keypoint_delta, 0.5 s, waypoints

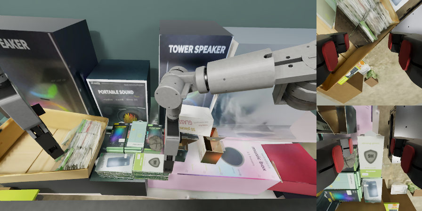R 58 645 331, 0 100 -1, -7 -1 -100, 106. L -432 509 313, 1 100 -3, 72 -2 -69, 106. Base. Camera 803, 1 67 74, 100 -2 0

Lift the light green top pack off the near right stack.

R497568503500499500501500500 L500500500501500500500500500 B500500500
